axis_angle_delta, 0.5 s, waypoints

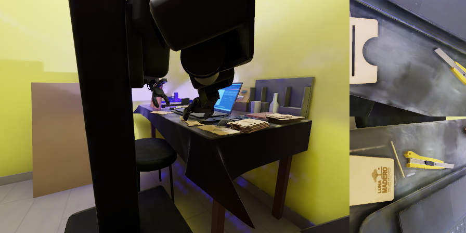R 199 -21 40, 21 74 -64, 97 -26 2, 96. L 180 391 47, 18 -47 -86, -93 -36 0, 100. Camera -208 -630 198, 42 89 -20, 91 -43 0

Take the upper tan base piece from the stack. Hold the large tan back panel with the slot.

right position: -2.4 0.7 -1.2; rotation: -0.23 -0.97 -0.01 3.4; gripper: 4.3
left position: 0.3 1.8 -3.7; rotation: -0.91 0.11 -0.41 0.5; gripper: 10.0
